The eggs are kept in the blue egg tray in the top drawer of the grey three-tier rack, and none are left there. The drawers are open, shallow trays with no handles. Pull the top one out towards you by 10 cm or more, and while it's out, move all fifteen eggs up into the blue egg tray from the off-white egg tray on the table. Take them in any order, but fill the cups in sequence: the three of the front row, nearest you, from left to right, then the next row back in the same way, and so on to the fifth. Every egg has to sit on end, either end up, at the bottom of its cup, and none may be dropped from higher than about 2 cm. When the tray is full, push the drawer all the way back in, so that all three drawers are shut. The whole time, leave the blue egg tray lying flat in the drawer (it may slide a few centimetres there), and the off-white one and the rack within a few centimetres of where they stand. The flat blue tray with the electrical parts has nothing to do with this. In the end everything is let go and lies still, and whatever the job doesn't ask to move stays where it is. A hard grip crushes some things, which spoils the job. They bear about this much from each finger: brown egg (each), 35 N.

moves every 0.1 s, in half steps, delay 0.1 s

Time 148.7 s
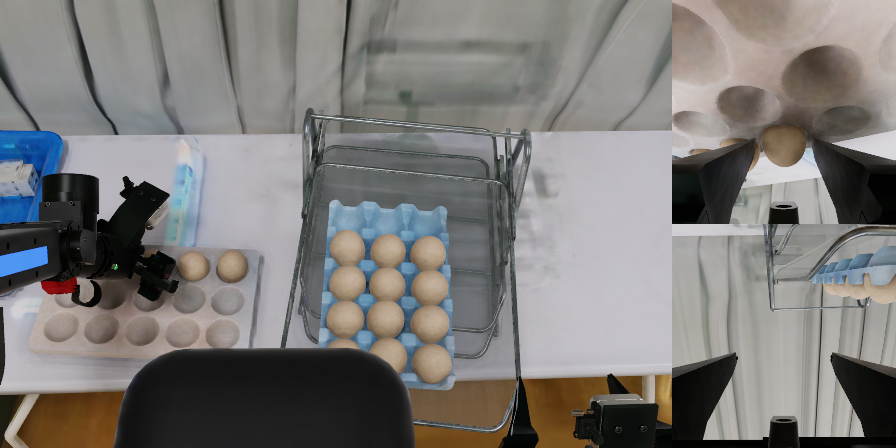C554 R557654320495511599400500495086 L442706385530583547415501553053

hold
L500500498500500500494
L500500498500500500494
L500500500500500500488
L500498502500500500488
L500498502500500500488
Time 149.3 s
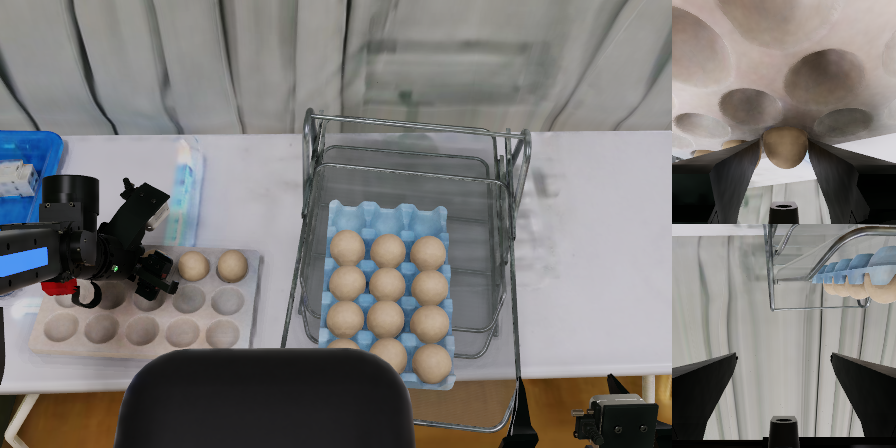C554 R557654320495511599400500495086 L442707384530583546415502553040

L500498502500500500488
L500498502500500500494
L500498502500500500494
L500486504500500500494
L500476504500500500504
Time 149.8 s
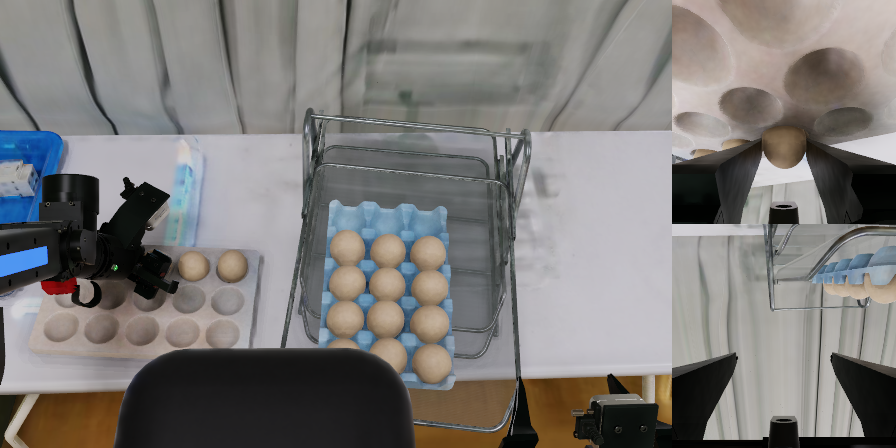C554 R557654320495511599400500495086 L442706384530583546415502553040

L504444504
L508412505
L540390503
L569388493
L593396486500498502500
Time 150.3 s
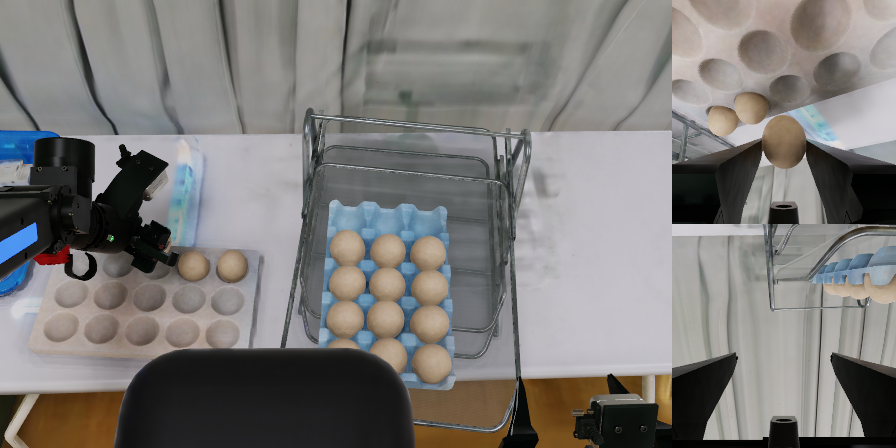C554 R557654320495511599400500495086 L449687385531583547415502553040

L601402485498494502500
L599404489498492502500
L595406489498492502500
L601414489500492502500
L609424488500492502500
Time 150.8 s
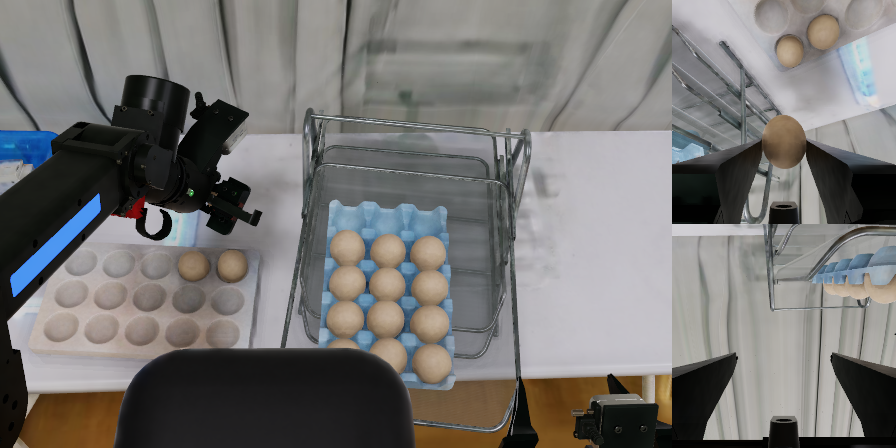C554 R557654320495511599400500495086 L475664383530583547414501552040

L619452488500492502500
L625480489498492502500
L605508489496492504500
L587518492498492504500
L552516498500492504500
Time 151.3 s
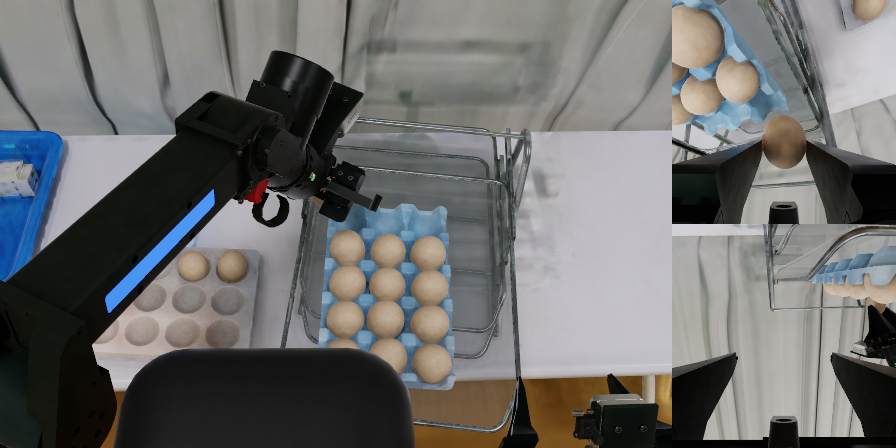C554 R557654320495511599400500495086 L505659379529584546414502550040

L530512502502494502500
L508502507504494502500
L499498508
L497494508
L497496508
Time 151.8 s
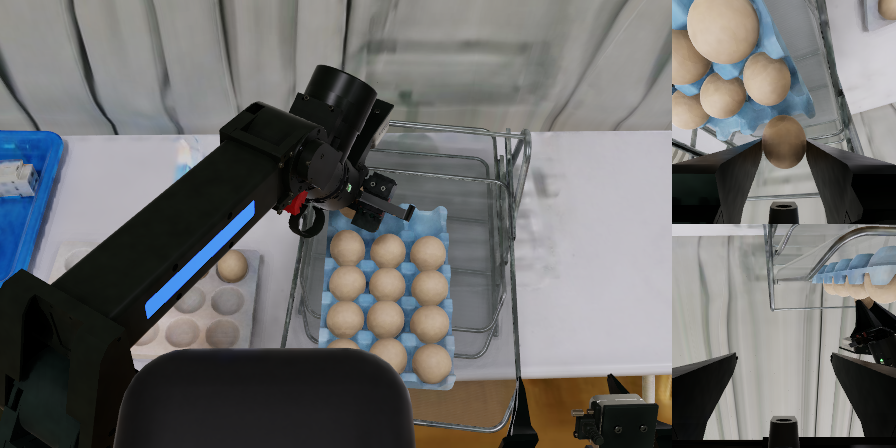C554 R557654320495511599400500495086 L509661379527584547412501548040

L495496508
L495496508
L498496504
hold
hold
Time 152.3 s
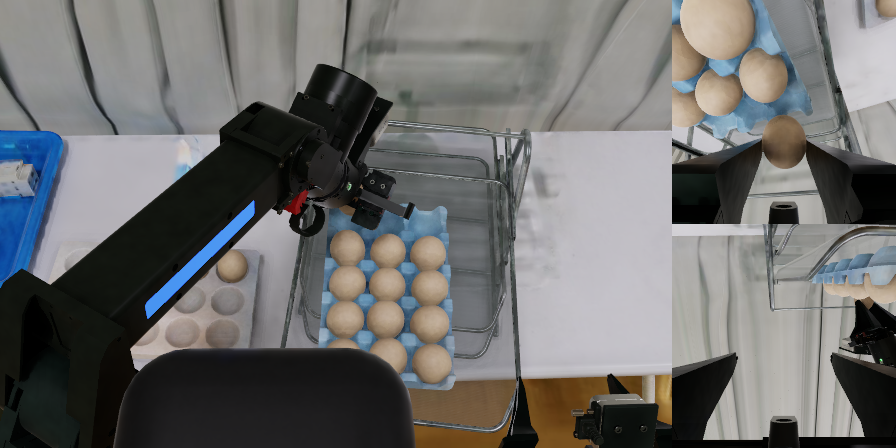C554 R557654320495511599400500495086 L509661380526584548412500548040

hold
hold
L498516500
L498534498
L500544498
L500542500
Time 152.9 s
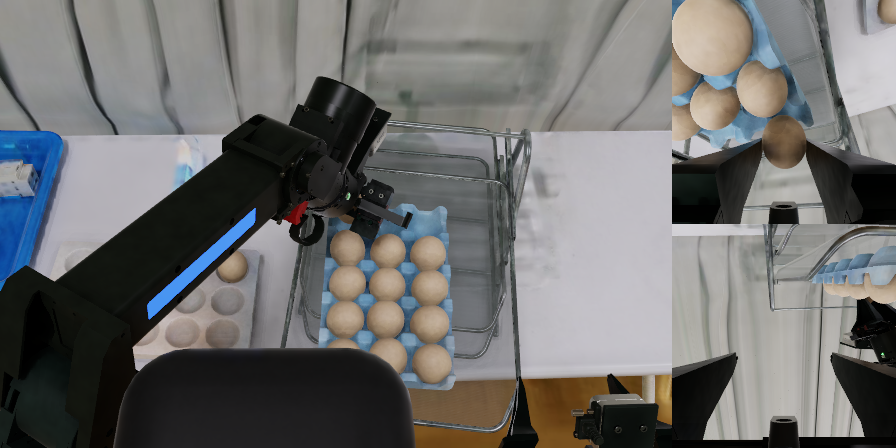C554 R557654320495511599400500495086 L509667379526584547412500548040

L502526504
L502514504
L502506502
hold
hold
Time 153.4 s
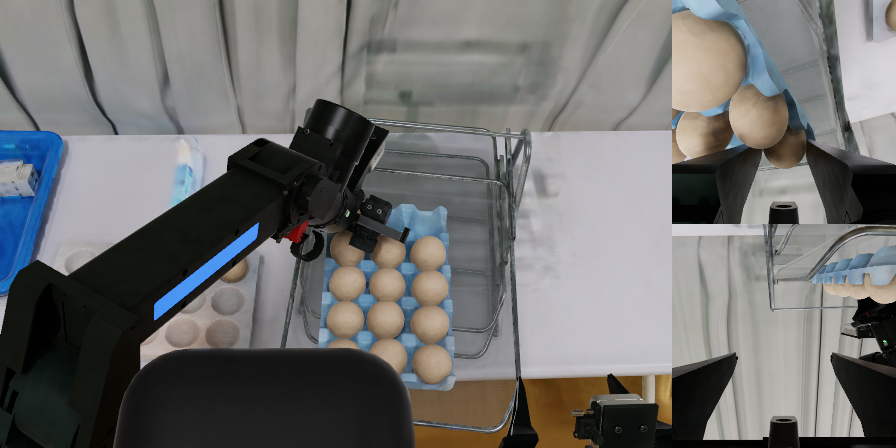C554 R557654320495511599400500495086 L509671379526583549412500547040

hold
L500500500498502500514
L500500500498502500507
hold
L500506496
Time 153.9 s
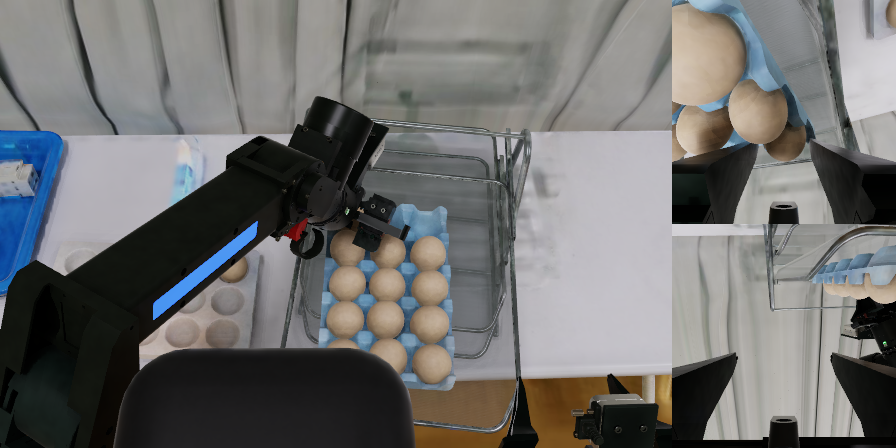C554 R557654320495511599400500495086 L509670380526583549412500547047

L500504498
L500504498
hold
L502488502
L502476502
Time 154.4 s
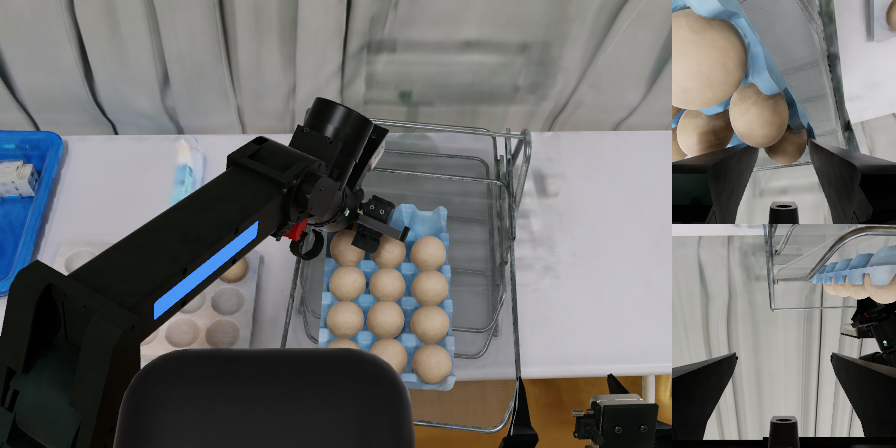C554 R557654320495511599400500495086 L509670379526584548412500547046

L490454501
L476436500500504500500
L426464497502508500500
L384494496504512498500
L369534503504516498500
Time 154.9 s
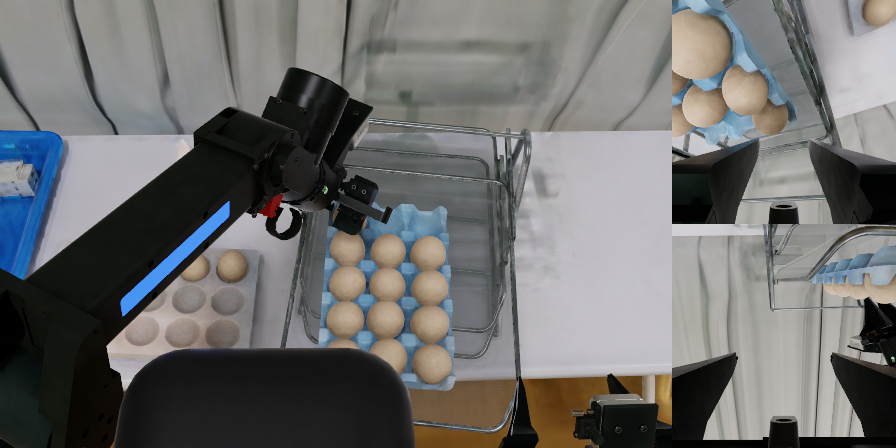C554 R557654320495511599400500495086 L496663379529584546414502550046

L379556506506522498500
L399570507506526496500
L409574514508526497500
L416582520508524497500
L421594519506522496500
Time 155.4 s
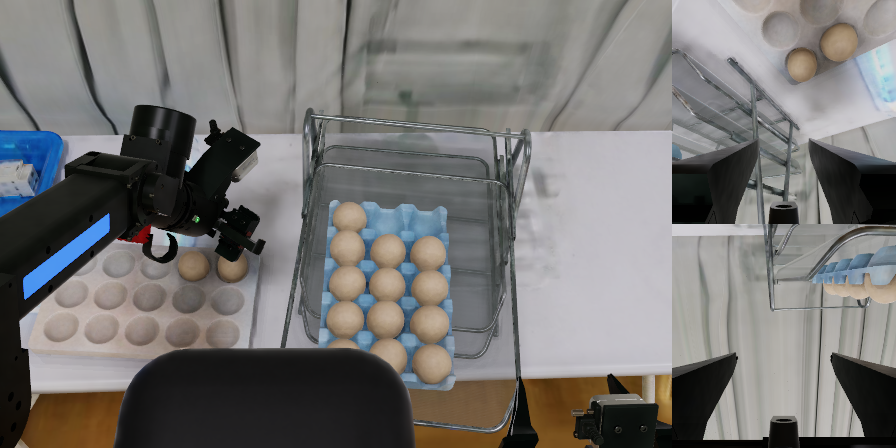C554 R557654320495511599400500495086 L469681381537582543422502562046

L435586516506518498500
L445570514506516498500
L467542512506512498500
L481526507504508498500
L498506506504506498500
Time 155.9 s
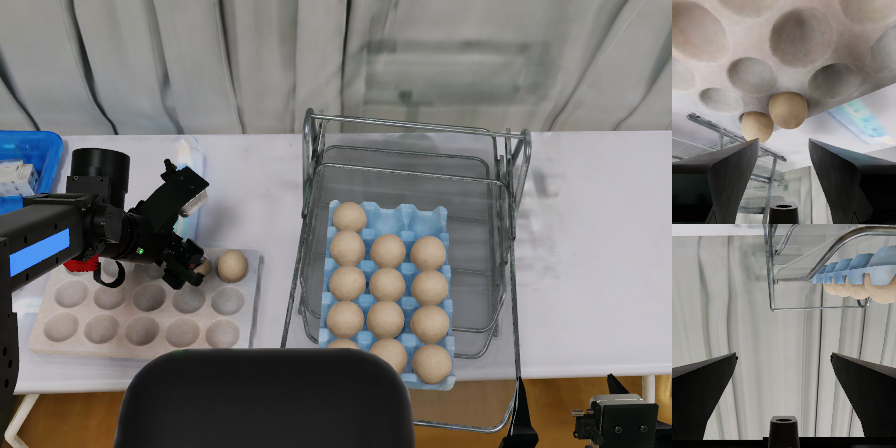C554 R557654320495511599400500495086 L455697384541582541427502568046

L504500502
L504496500
L502496500
hold
L502498500
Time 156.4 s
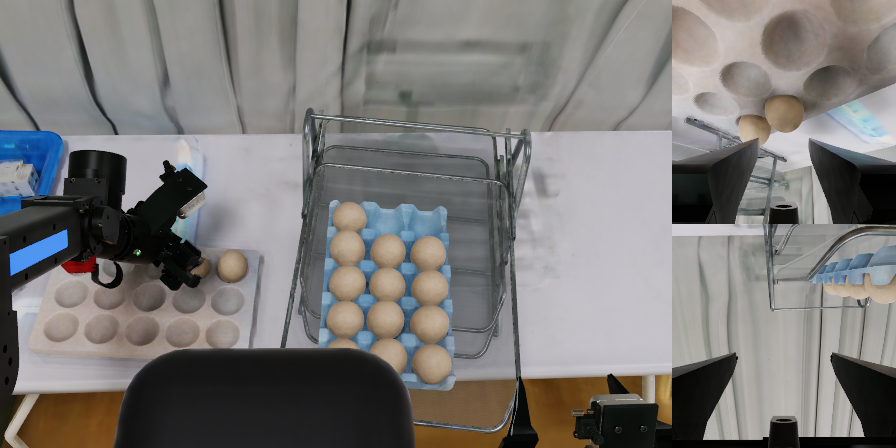C554 R557654320495511599400500495086 L456698384542581541428502569046

hold
hold
hold
L502512500500500500508
L502526500500500500508
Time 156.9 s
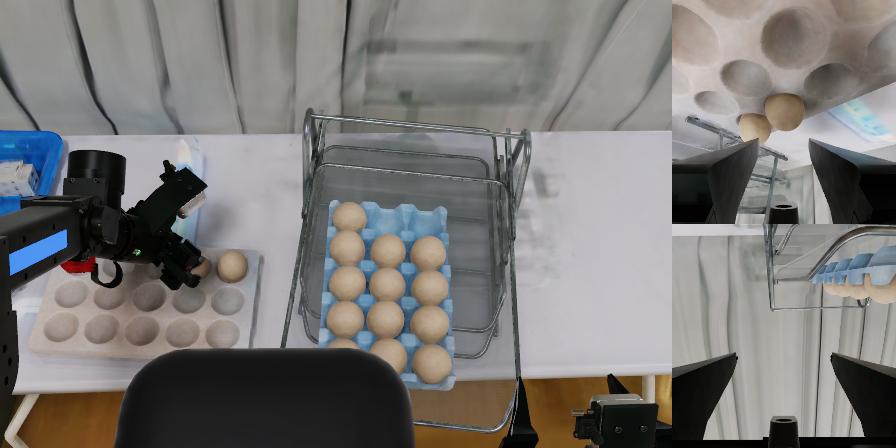C554 R557654320495511599400500495086 L456697384542580542428501570049

L502538498
L502542496
L502532496
L502520498
L502512498
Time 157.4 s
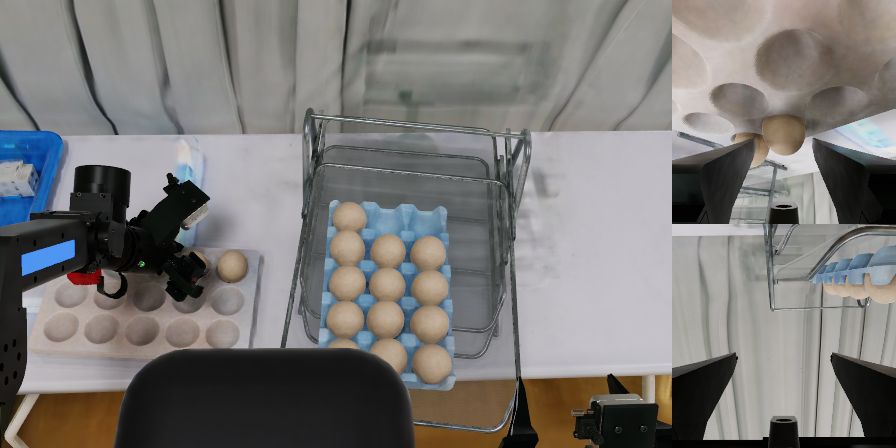C554 R557654320495511599400500495086 L456704384542580542428501570054

L502508496
L502506496
L502506496
L502506496
L502506496
L502504496
L500504498
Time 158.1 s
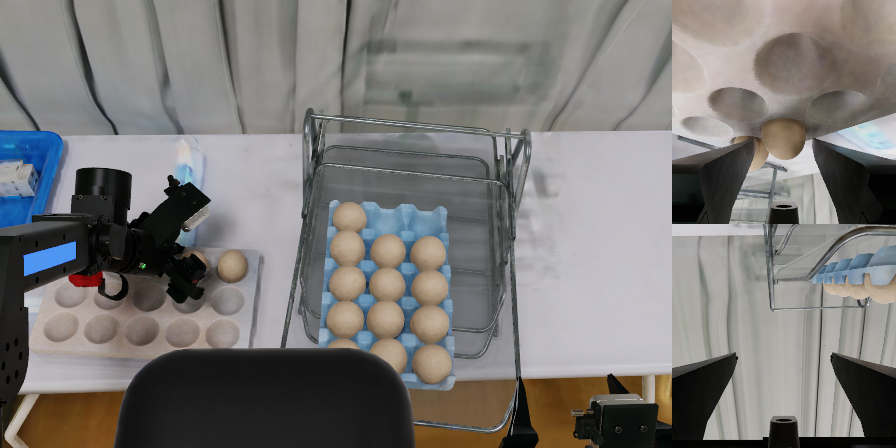C554 R557654320495511599400500495086 L456705384542581542429501570054

L500502498
hold
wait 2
L500500500500500500494
L500500500500500500494
L500500500500500500488
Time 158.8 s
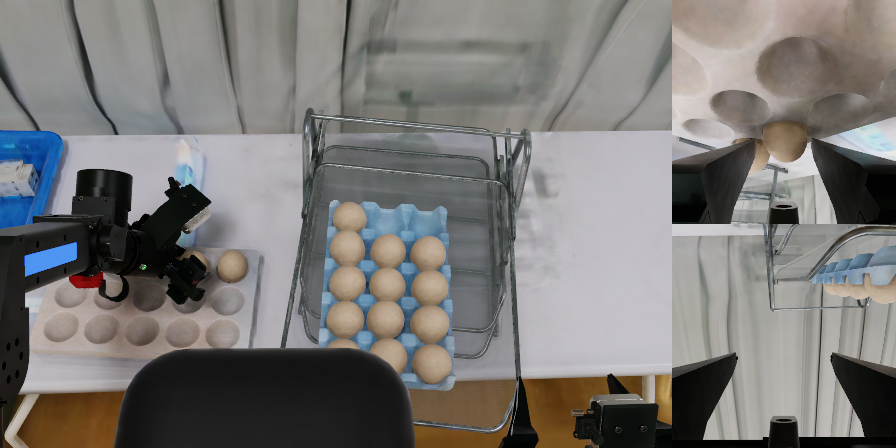C554 R557654320495511599400500495086 L456705384542581541429502570049

L500500500500500500488
L500500500500500500488
L500500500500500500488
L500500500500500500488
L500500500500500500494
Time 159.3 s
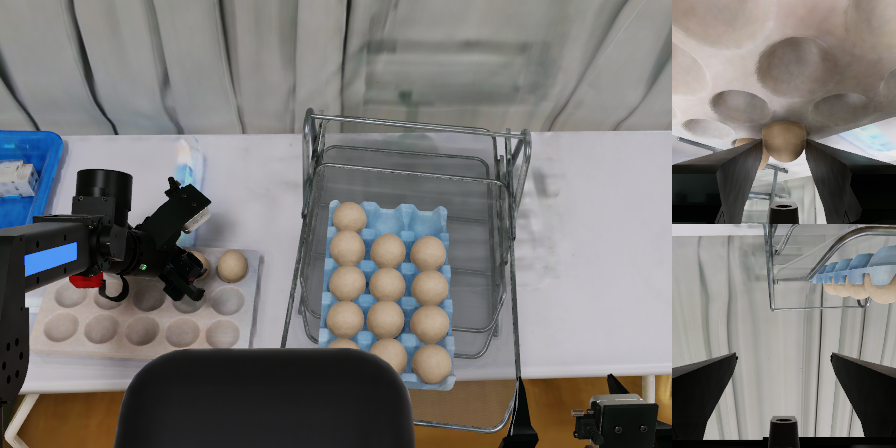C554 R557654320495511599400500495086 L456705384542581541429502570039

L500500500500500500494
L500486502500500500494
L500474504500500500504
L504438502
L508406505
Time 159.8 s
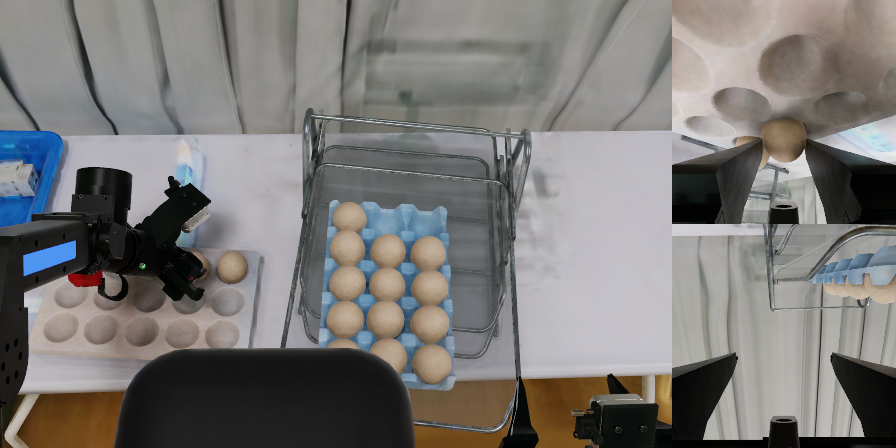C554 R557654320495511599400500495086 L456702383542581540429503570039

L536382496
L563376482
L586382472
L594386470
L596394475500494500500
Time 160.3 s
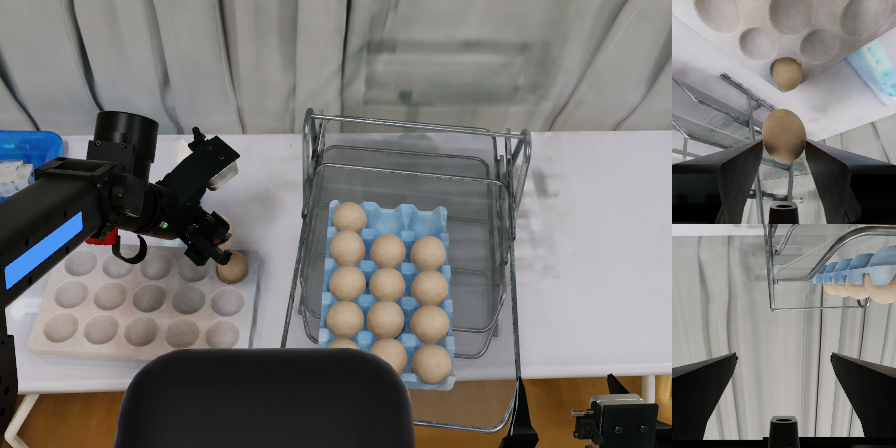C554 R557654320495511599400500495086 L473674379543581540430501572039

L596398477500492500500
L603408483500494500500
L611416486
L621446496498494502500
L628476503496494502500
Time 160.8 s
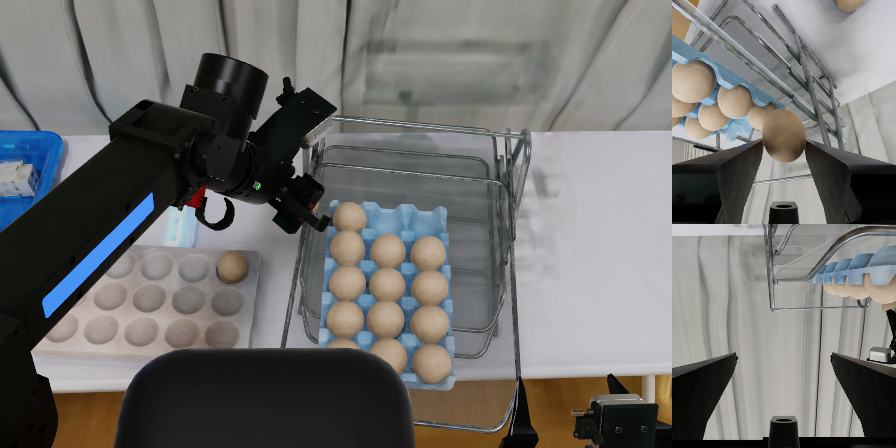C554 R557654320495511599400500495086 L501653376543580542430501571039

L607512511496494502500
L583532518498494502500
L547530521500492502500
L523522518502494502500
L507504513
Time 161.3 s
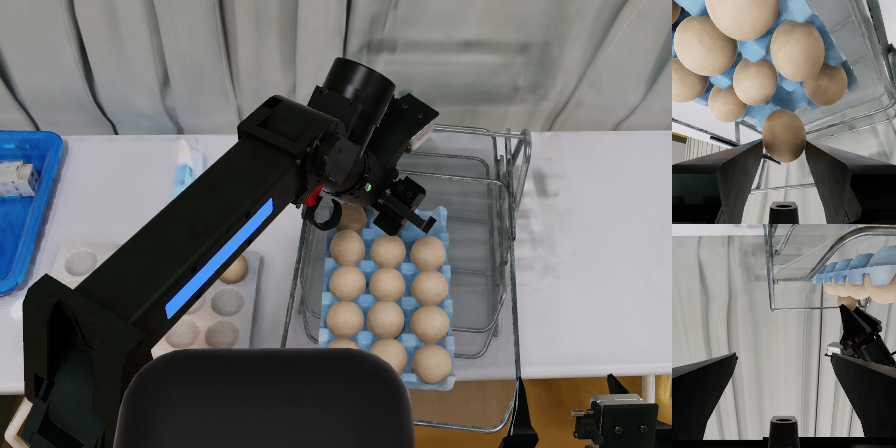C554 R557654320495511599400500495086 L521660377542582540429502570039

L501494510
L497492510
L497494510
L497494510
L499494508
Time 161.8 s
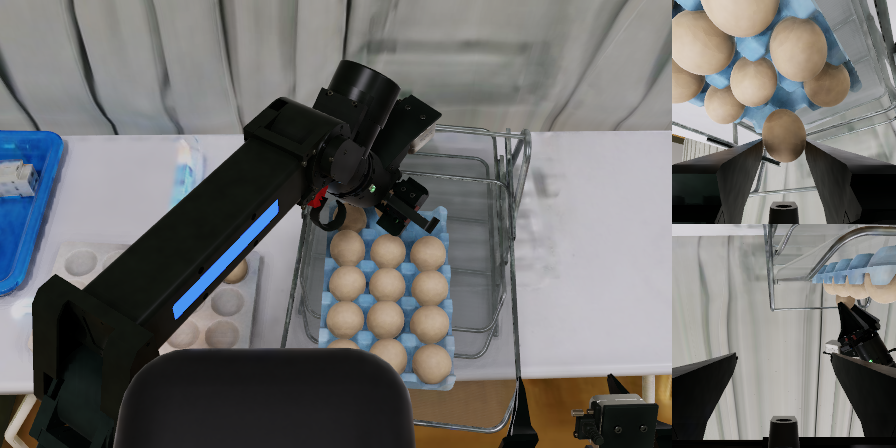C554 R557654320495511599400500495086 L521660378541581541428501570039

L500496504
hold
hold
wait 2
L498516500
L496532500
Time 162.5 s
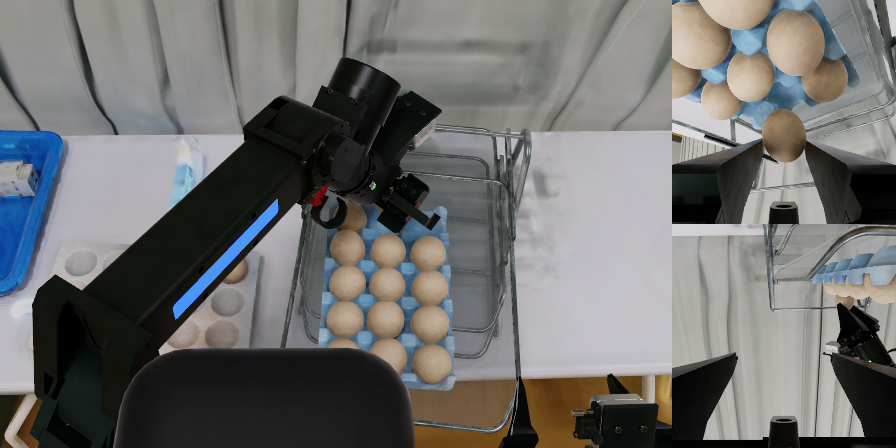C554 R557654320495511599400500495086 L521661379541581542428501569039

L498540500
L500532502
L502518504
L500510502
hold
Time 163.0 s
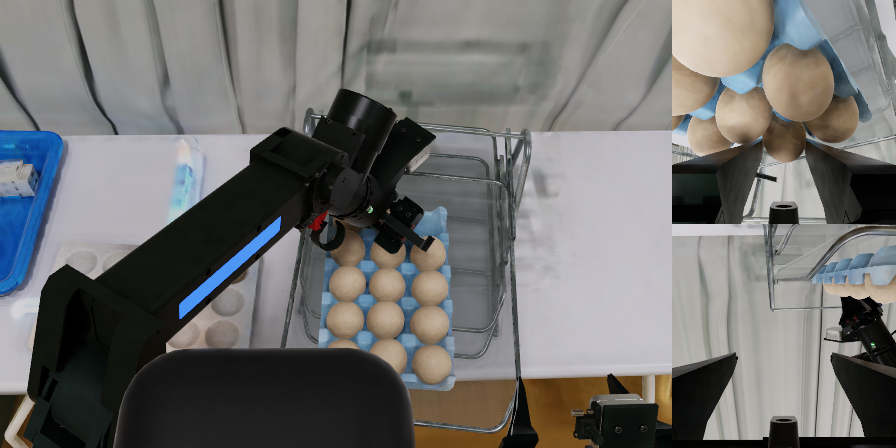C554 R557654320495511599400500495086 L521669379541581542427501569039

hold
L500496498
L500496498
L500498498
L500498496
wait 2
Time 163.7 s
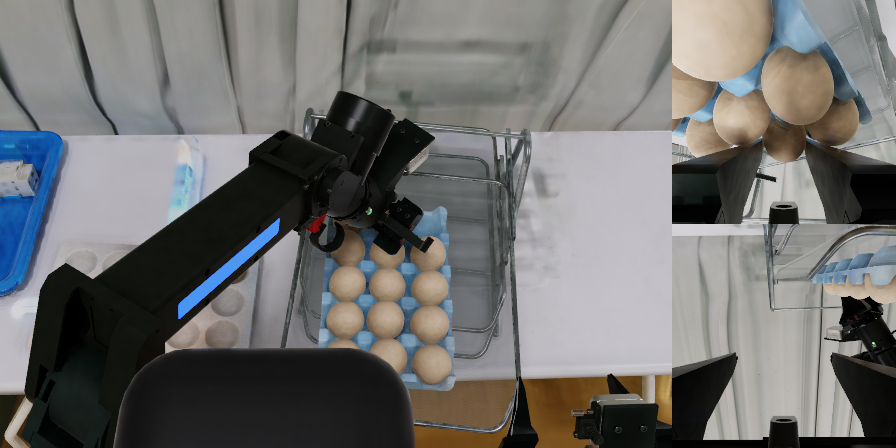C554 R557654320495511599400500495086 L520669379541581542428501569039

hold
hold
L500500500500500500514
L500500500500500500506
hold
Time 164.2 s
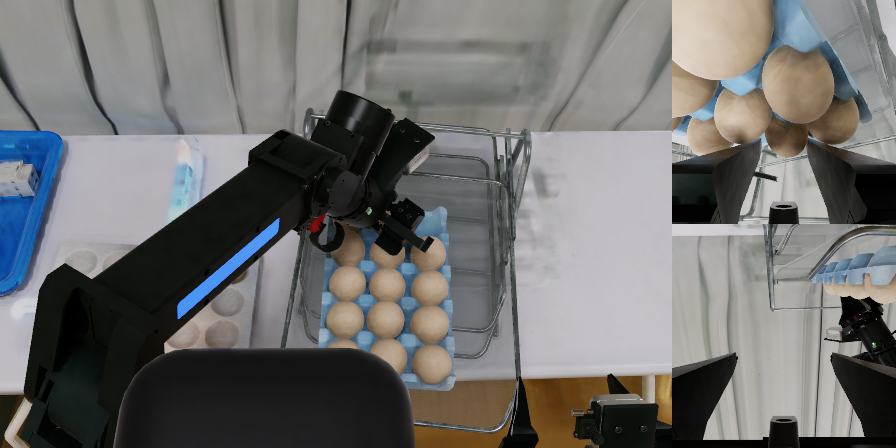C554 R557654320495511599400500495086 L521669379541581542428501569047

hold
hold
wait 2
L500488502
L502476504
L488452505
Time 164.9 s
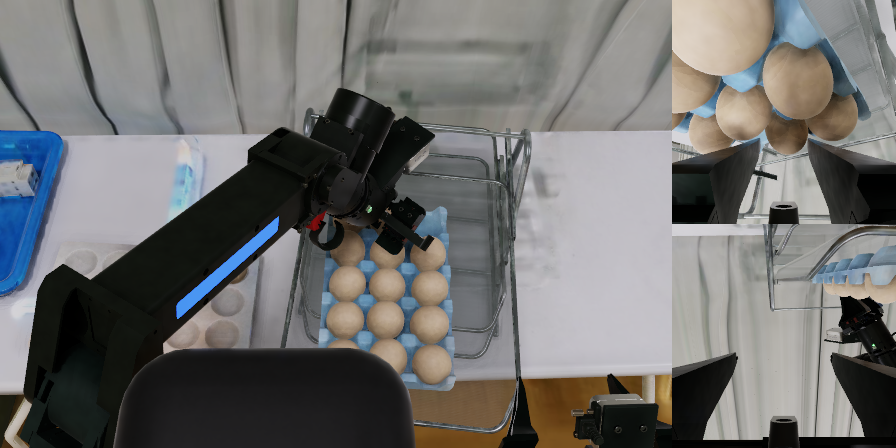C554 R557654320495511599400500495086 L521666379542580543428501569045

L470442500
L418470498498502500500
L376494497502506498500
L359524506506506496500
L365540509508508497500
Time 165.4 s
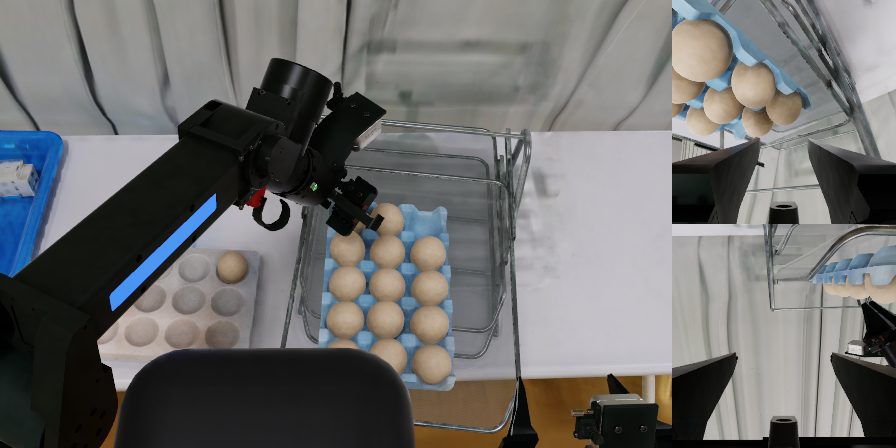C554 R557654320495511599400500495086 L499661379542580542428502569045

L389562512508512495500
L405578515508512495500
L424600521508512495500
L438614524508512495500
L456610521506510496500
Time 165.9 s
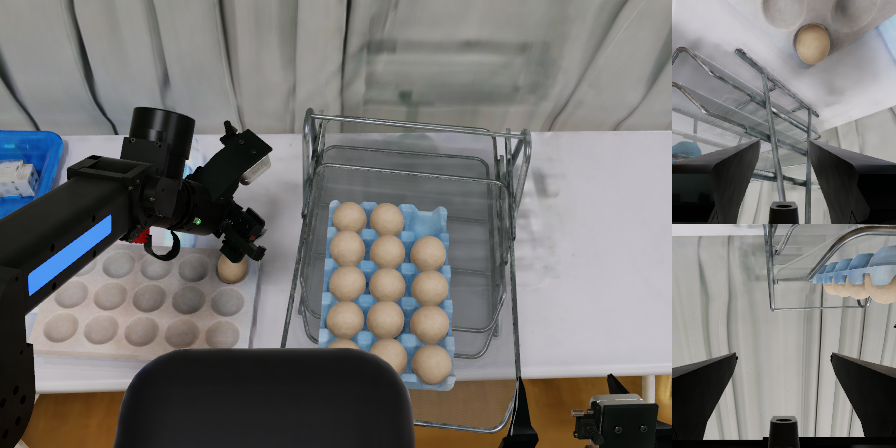C554 R557654320495511599400500495086 L475683382548577542432503573045

L465592518506508496500
L481558515506506496500
L487538509504504498500
L498518504
L502510500
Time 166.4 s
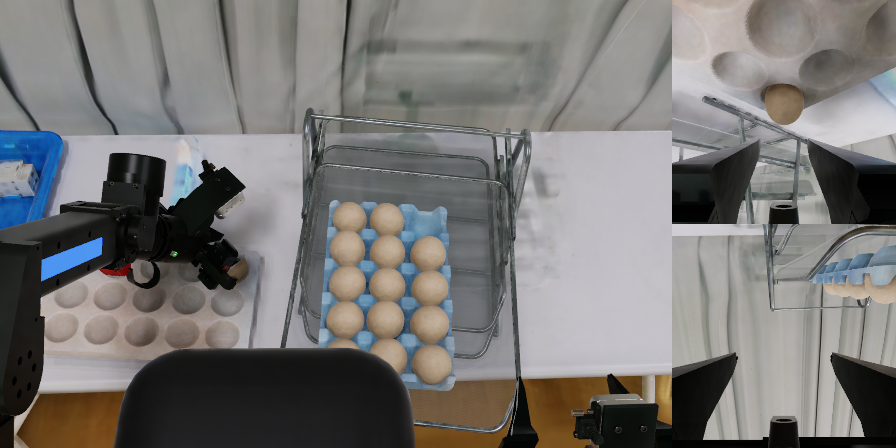C554 R557654320495511599400500495086 L469696385550575543434501575045

L502508498
L502508496
L502508496
L502506496
L500506498
hold
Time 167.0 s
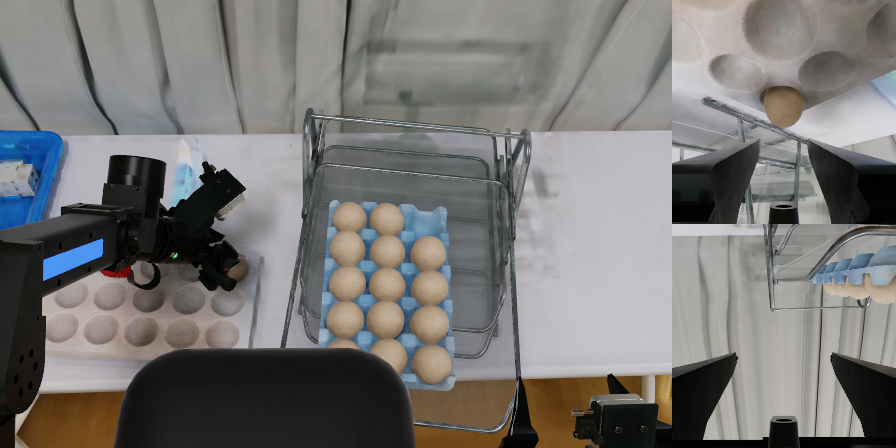C554 R557654320495511599400500495086 L470697385550575542434501575044

hold
hold
hold
L500514500496500504510
L500526498493500508510
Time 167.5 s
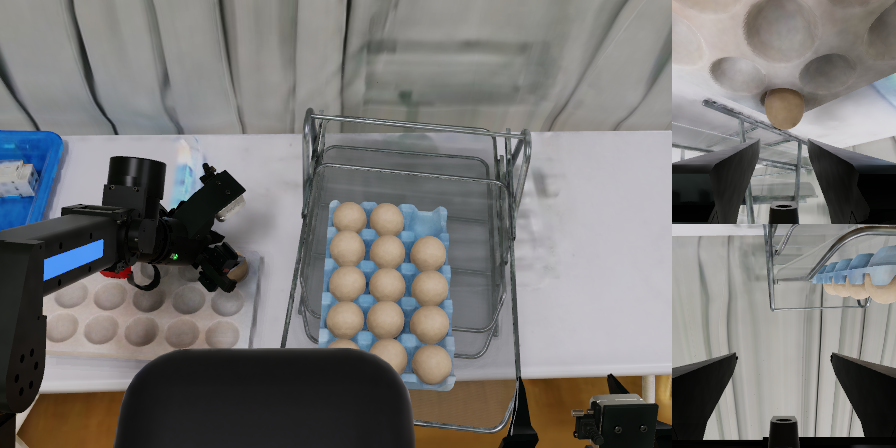C554 R557654320495511599400500495086 L470698385550576542435502576048

L500536496494500506505
L500536500
L500526504
L500514506
L500502506
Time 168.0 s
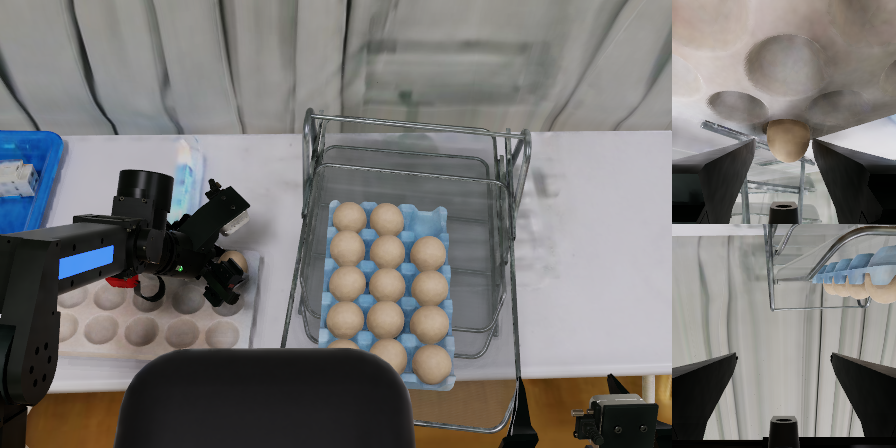C554 R557654320495511599400500495086 L470705384549578539435504576053

L500500504
hold
hold
L498500502502500502494
L498500502502500502494
L500500502500500502488
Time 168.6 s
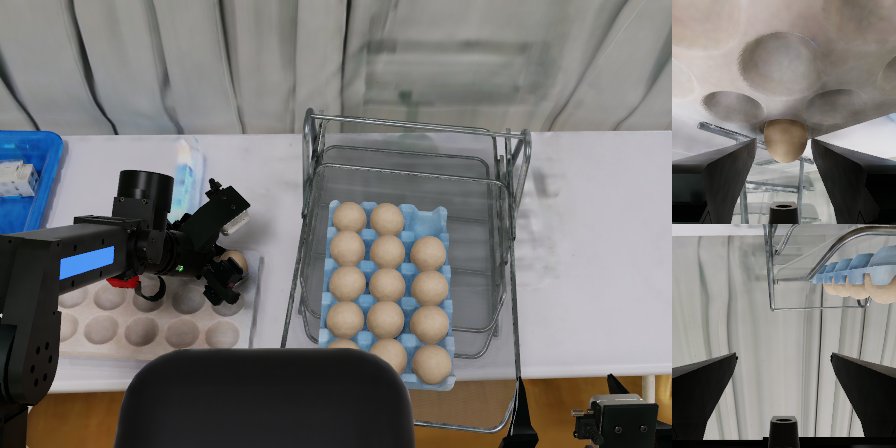C554 R557654320495511599400500495086 L470705384549578540435502576049

L500500500500500502488
L500500500500500500488
L500500500500500500488
L500500500500500500488
L500500500500500500494
